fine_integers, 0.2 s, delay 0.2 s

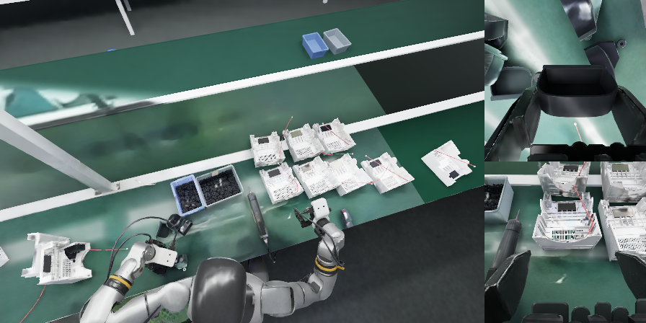R 299 -266 173, 71 34 -61, 40 -92 -4, 82. L 97 275 95, 2 0 -100, -99 16 -2, 58. Camera 67 -24 1031, 42 1 -91, 7 -100 2
29893,-26629,17320,-25941,-5201,-12561,8180,9676,27513,9452,-20233,23839,-257,5786

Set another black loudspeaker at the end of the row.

29893,-26621,17325,-25942,-5210,-12561,8180,7776,30261,9215,-24283,19981,-90,1770
